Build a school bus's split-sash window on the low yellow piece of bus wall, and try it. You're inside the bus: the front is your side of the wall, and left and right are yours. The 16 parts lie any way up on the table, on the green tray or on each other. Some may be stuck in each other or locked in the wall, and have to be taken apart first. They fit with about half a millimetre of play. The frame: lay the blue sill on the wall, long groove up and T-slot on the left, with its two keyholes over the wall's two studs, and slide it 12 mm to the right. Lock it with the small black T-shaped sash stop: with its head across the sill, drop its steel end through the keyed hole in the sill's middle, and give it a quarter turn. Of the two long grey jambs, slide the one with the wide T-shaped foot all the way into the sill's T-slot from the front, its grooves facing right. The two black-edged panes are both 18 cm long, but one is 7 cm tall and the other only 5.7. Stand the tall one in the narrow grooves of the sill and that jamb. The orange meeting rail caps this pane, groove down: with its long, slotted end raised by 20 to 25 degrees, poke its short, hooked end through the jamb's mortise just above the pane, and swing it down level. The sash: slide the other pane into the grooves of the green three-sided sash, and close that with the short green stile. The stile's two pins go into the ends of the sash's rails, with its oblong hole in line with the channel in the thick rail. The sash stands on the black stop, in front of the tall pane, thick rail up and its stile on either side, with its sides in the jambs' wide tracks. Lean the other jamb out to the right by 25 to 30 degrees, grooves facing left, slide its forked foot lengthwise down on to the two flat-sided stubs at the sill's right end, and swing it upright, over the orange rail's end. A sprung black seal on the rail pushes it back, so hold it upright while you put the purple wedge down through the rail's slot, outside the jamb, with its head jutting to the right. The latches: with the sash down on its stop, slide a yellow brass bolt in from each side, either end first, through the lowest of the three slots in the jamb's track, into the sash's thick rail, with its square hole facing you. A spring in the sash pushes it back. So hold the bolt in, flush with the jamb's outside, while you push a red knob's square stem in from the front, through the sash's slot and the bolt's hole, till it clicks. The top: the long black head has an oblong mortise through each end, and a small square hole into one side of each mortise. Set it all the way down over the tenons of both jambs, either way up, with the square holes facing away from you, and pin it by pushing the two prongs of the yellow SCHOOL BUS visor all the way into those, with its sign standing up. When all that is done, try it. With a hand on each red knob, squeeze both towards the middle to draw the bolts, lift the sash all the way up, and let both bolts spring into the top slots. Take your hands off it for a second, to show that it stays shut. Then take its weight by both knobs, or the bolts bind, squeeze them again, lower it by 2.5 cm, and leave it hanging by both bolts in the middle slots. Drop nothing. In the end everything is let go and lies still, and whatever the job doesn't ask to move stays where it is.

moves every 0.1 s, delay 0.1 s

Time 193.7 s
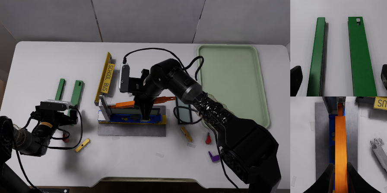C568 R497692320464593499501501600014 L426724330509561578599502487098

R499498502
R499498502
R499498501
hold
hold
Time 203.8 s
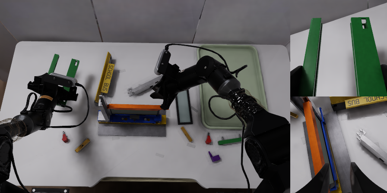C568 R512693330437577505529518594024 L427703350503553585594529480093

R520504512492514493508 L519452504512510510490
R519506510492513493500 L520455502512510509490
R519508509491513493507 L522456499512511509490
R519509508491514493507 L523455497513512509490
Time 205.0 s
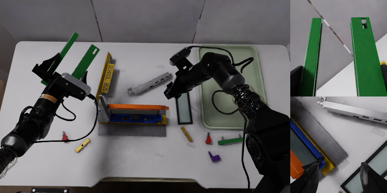C568 R528700334459591507570527566049 L449668345527523593575556465093

R516515498492513491507 L531468479514514505490
R515514498492512492500 L530471479513513504490
R516515497492513491506 L531473477512514503490
R516516495492513491506 L533474474512515503490
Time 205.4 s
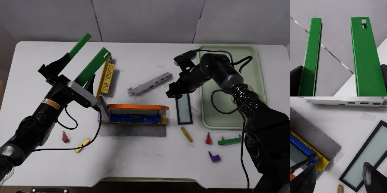C568 R533704333467594505581525554058 L458661339539515591566564461093

R514515495493512491500 L530477475511514502490
R515516494493513490507 L531480473511515502490
R516518492492513490507 L533482471510516502490
R515517492493513491500 L531484472509515502490
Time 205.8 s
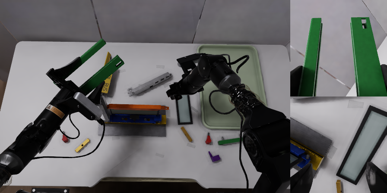C568 R537707332477597504589520541067 L468656331553508584558569457093

R516517492493513490500 L531488470508516501490
R516518492494514489500 L532491467507517501490
R515517493495513490500 L529493469506516501490
R515519492495514490500 L530497468504517501490
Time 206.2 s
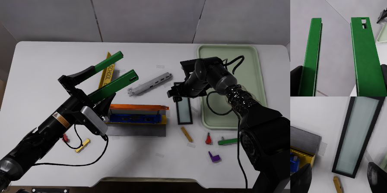C568 R541711330487599501596513526067 L478655322567506574548573451093

R514521493496515490500 L530501467502518501490
R512519493497513490500 L527502470501517501490
R506521493499511492500 L526507469500517501490
R501522493501509494500 L527513469498517502490
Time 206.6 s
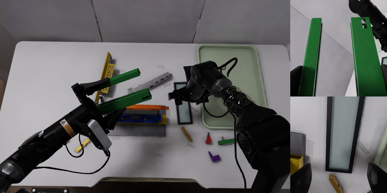C568 R544716327497600498599504512067 L486657313579508561536574443093

R498520495502507496500 L523514473497515502490
R499514497501504497500 L521520474494515503490
R501508500 L521525474492515504490
R502504501 L518523477493513504490
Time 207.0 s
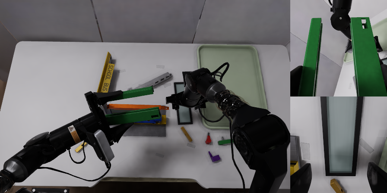C568 R543721325499600499600501507067 L493664305587515546523571433093

R502504501 L515527479491512504490
R502504501 L514531480490512505490
R502504501 L511528482490510504490
R502504501 L509531482489510505490
